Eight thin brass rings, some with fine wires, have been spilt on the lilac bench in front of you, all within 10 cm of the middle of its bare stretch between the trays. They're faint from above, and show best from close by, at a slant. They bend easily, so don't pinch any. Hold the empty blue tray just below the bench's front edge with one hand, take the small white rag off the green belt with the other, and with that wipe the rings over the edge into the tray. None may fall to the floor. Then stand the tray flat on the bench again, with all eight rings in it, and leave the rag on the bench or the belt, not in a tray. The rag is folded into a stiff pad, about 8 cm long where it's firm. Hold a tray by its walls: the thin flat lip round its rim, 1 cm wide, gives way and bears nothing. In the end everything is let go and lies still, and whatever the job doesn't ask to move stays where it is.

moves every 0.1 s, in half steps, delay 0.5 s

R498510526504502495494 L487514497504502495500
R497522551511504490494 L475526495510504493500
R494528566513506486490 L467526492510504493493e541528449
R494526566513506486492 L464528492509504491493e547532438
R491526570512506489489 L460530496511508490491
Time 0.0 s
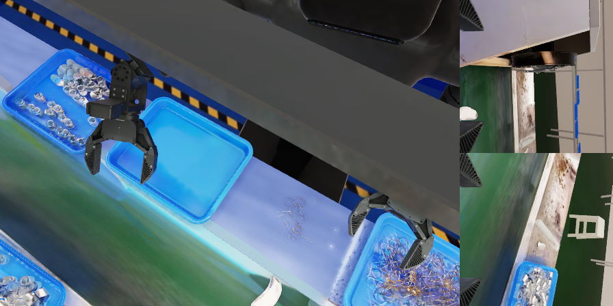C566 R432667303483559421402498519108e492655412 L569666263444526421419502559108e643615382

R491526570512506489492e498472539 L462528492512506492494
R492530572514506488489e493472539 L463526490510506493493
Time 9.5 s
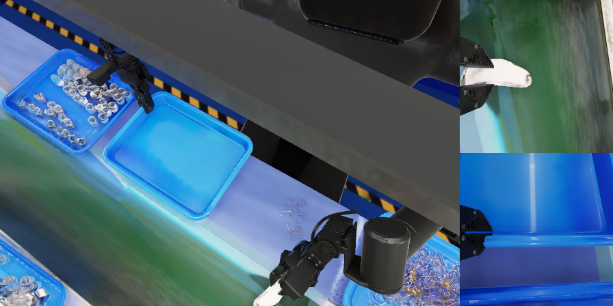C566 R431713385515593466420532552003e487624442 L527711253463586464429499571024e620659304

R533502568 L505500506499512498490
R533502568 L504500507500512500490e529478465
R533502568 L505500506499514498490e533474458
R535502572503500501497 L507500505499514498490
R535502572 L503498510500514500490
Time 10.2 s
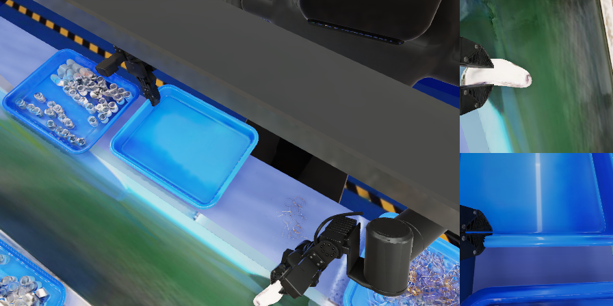C566 R436713394515593465420532551003e494619445 L528711254461586467434499575024e622657301

R537502571e526448511 L505500506500514500490e522474468
R537502571502500499497e522446511 L505500509500514500490e524470467
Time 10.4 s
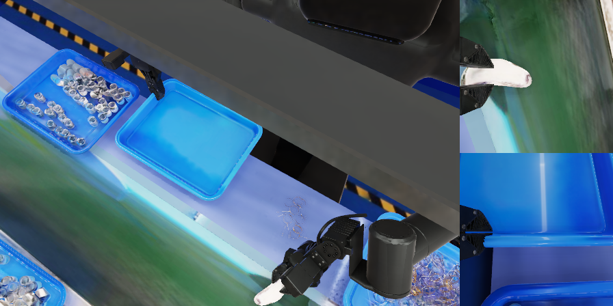C566 R439713400515593465420532551003e498615447 L528711254461586468437500578024e625655298

R539502575 L505500506499514498490
R541502571 L505500509499514498490
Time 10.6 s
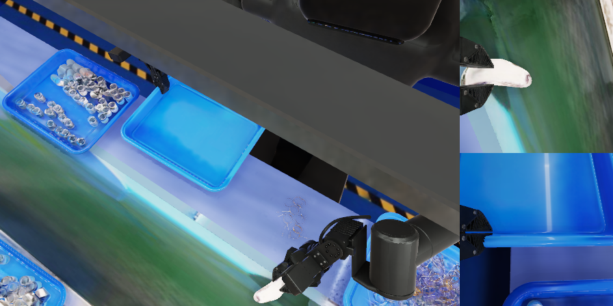C566 R442713406514593465420531550003e503612448 L529711255459586470441500581024e627653296

R541502571503500501497 L506500508499514498490
R539502570e509454504 L506500508499514498490
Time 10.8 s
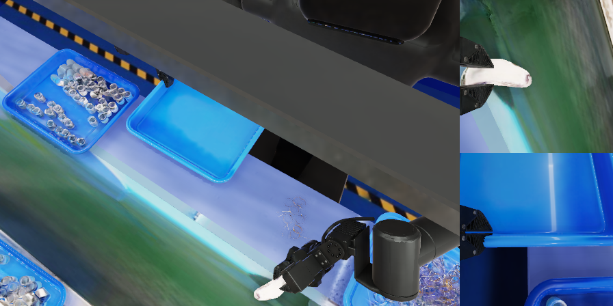C566 R445713413514593465420531551003e507608449 L529711256458586472445500584024e629651294

R540504569e498452505 L506498508500514500490
R541504575 L506500508500514500490
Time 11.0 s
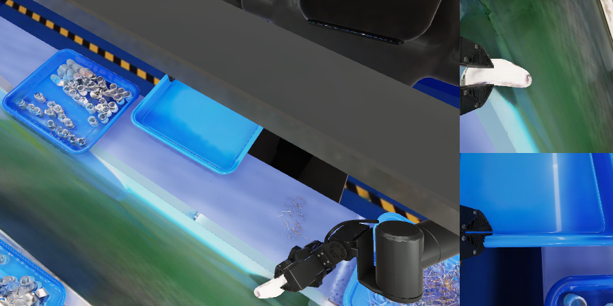C566 R448713419514593465419531550003e509603450 L530711257457586475449500586024e631649291

R539504570 L506500508499512498490
R537522562e492488502 L505500509499514498490e511476478
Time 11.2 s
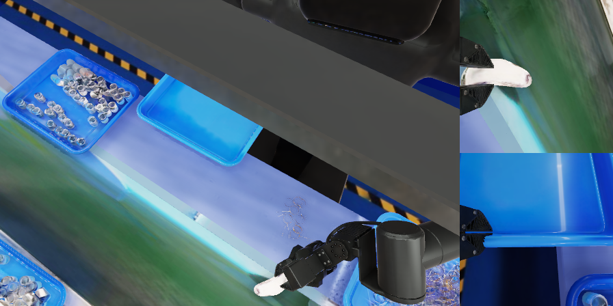C566 R453713427514593466419530550003e512599450 L530711258456587477455500589024e632647289

R534540557502500499497e479498504 L506500511500516500490e514472475
R532544553 L507500505499514498490
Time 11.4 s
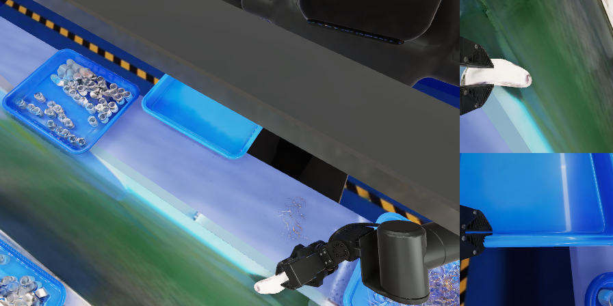C566 R456713433513593466419530550003e513596450 L531711259455587479459500591024e633645287

R518556531 L506500508499512498490
R508570507 L505498509500514500490
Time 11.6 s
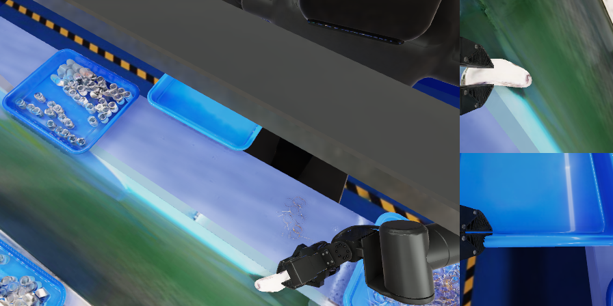C566 R459713439514593466419530550003e513594450 L531711259454587481462501593024e634644286

R503574496e462544500 L507500510500514500490
R494570483e454538499 L506500508499514498490
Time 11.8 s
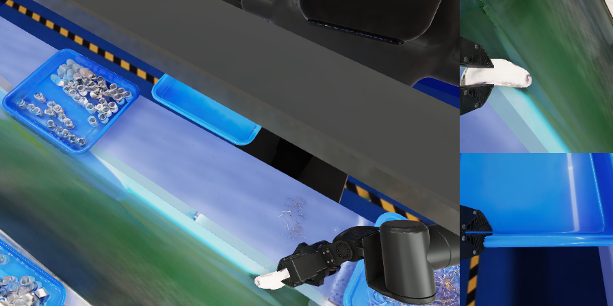C566 R462716444513593466419530550003e513593450 L531711260453587483467501594024e635642284

R486566473 L506500511501514497490
R484560465 L506498508500512500490
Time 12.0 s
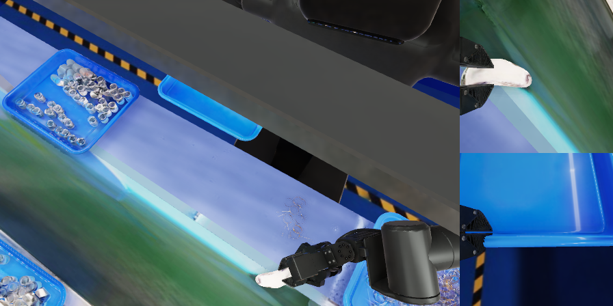C566 R465720450514593467419530551003e511595450 L532711261453587485471501596024e636639283

R474538455 L508500507500512500490
R466520443 L507502510499514498490
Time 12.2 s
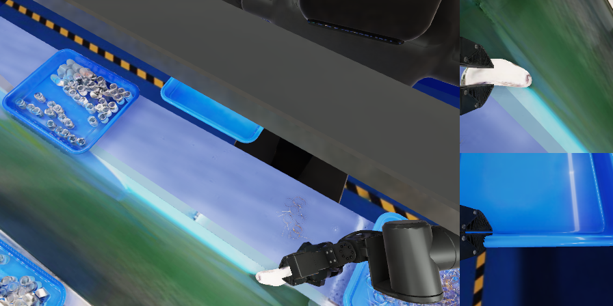C566 R465727450514593467419530551003e509600450 L532711261452587487476501597023e637638282

R459510433 L505500509499514498490
R459506433 L505500509500514500490
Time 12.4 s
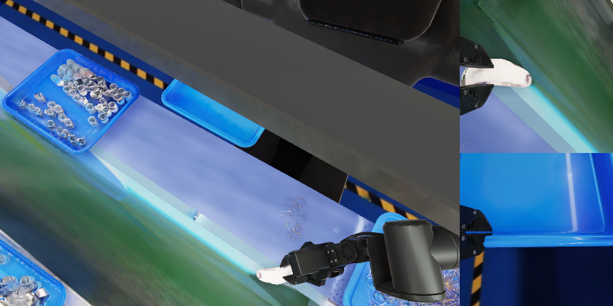C566 R464735448514593467419530551003e504605450 L533711263452587490482501598023e638636280

R460502435 L506500508500514500490
R460500435e470504498 L507500510502514499490
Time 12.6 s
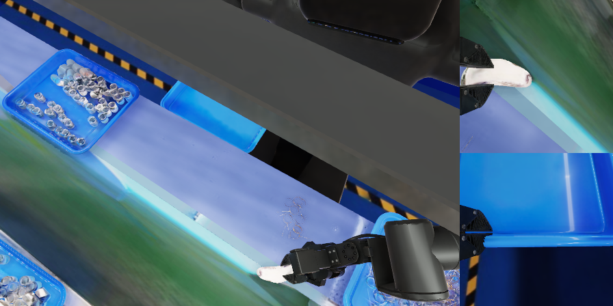C566 R462739445514593467419530551003e502608449 L534711263452587492486501599023e639634279

R467500432e471506497 L507500510502514499490
R476500427 L506500508499514498490
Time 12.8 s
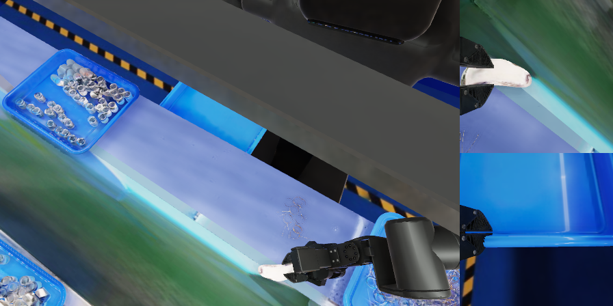C566 R458740438514593467419530551003e500609449 L534711264452588494491501600023e639633278

R482500426 L507500510499512498490
R499498428 L506500511500512500490
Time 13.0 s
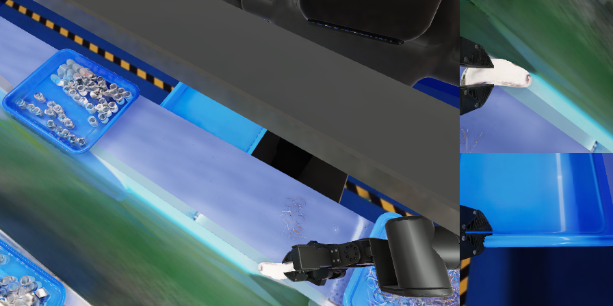C566 R455741432514593467419530551003e497610448 L535711265452588497496501600023e640632277

R518498430 L507500510500514500490
R529498433 L507500510500514500490
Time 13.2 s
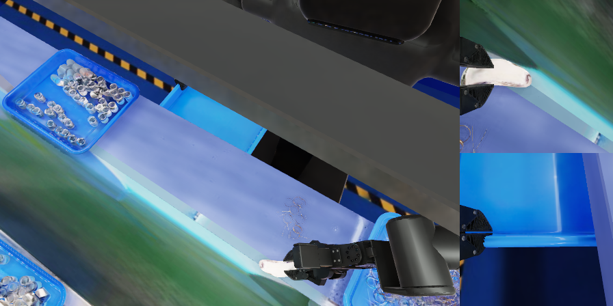C566 R451741426514593467419530551003e495611448 L535711266452588500501501600023e640630277

R545498443 L506500508499514498490
R555498449 L507500510501514497490
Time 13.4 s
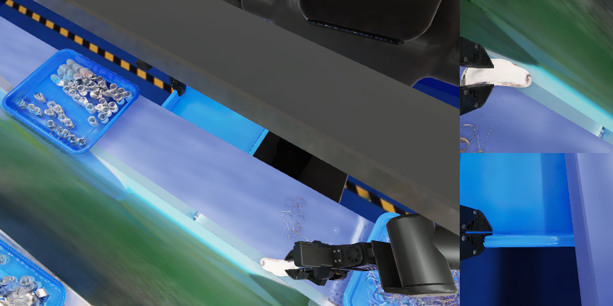C566 R450741419514593467419530551003e493612448 L536711266452588502505501600023e641629276

R563498456 L506500511502514499490
R566498462 L506500508500512500490
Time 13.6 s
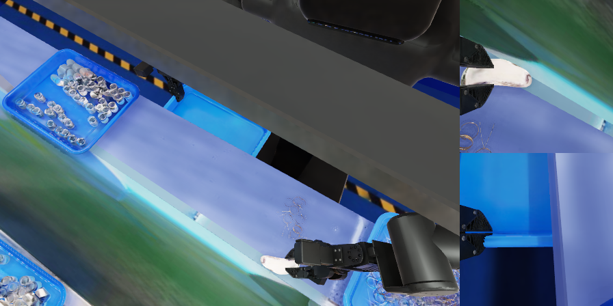C566 R450740412514594467419530550003e493612448 L536711267452588504510501599023e641628275

R568498462 L508502507499512498490
R567498465 L509502509499514498490
